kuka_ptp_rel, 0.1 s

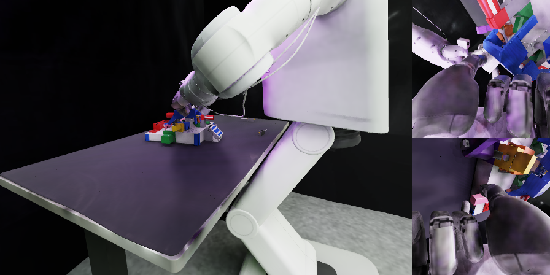R joints 69 -24 20 51 -88 33 -13, 563 -111 63, -28 45 -85, -90 18 39, 32, tips -40 -74 200, -36 -113 198, -18 -75 99, 1 -78 90, 19 -87 80. L joints 43 -48 26 104 -79 -15 -20, 455 21 146, 16 -85 -51, 96 26 -14, 17, tips -41 83 194, -40 109 195, -17 75 101, 3 76 93, 21 82 84. Camera -30 775 243, 47 -85 -26, -88 -48 0

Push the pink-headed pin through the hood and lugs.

R: PTP_REL {A1 -0.02, A2 -0.10, A3 -0.10, A4 0.23, A5 0.40, A6 -0.19, A7 -0.17}
R: GRIP(34.2)
L: GRIP(0.4)
